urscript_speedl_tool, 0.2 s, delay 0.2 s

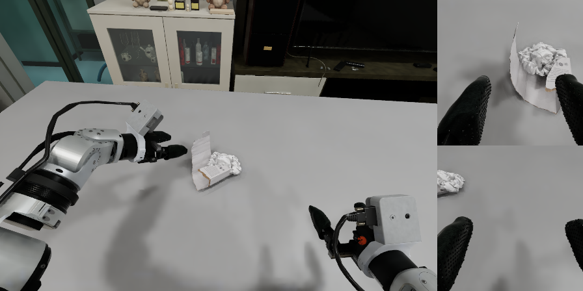R 222 332 185, -9 35 93, 100 0 9, 77. L -90 330 343, 66 47 59, 68 -4 -73, 52. Camera 451, 2 70 72, 100 -3 0

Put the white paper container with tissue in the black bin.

speedl(in_tool([0.000, 0.000, 0.000, 0.00, 0.00, 0.00]), a=5) # right
rq_move(1) # right
speedl(in_tool([-0.034, 0.000, 0.140, 0.22, -0.01, -0.14]), a=5) # left
rq_move(115) # left
